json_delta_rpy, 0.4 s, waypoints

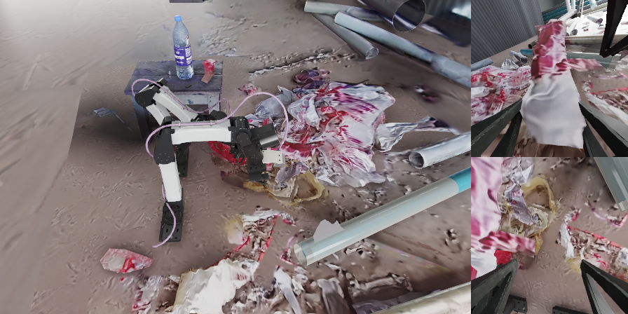R 349 -119 232, 34 20 -92, -5 -97 -23, 89. L 331 40 212, 92 -29 -25, -36 -90 -26, 69. Camera 214 -970 1075, 3 74 -67, 100 -5 -1

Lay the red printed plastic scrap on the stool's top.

{"right": {"position": {"x": -2.0, "y": -24.1, "z": 9.3}, "rotation": {"roll": -4.7, "pitch": -10.8, "yaw": 12.0}, "grip": 1.00}, "left": {"position": {"x": -2.2, "y": 32.3, "z": 33.2}, "rotation": {"roll": 0.8, "pitch": -2.1, "yaw": 0.2}, "grip": 0.65}}
